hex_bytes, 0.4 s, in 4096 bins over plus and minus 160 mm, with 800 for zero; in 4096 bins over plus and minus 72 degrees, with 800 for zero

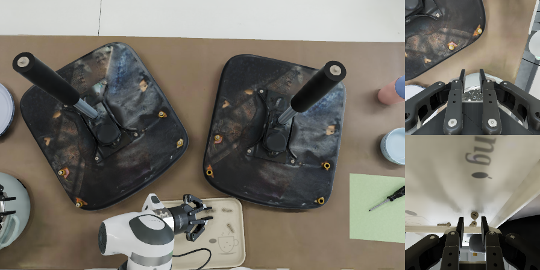R 30 850 -119, 72 69 6, -9 1 100, 27. L -425 600 -68, 1 100 0, 6 0 -100, 26. Camera 874, 1 99 15, 100 -1 0

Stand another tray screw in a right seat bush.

7F97FD802800800800B28800800800800800800B4B
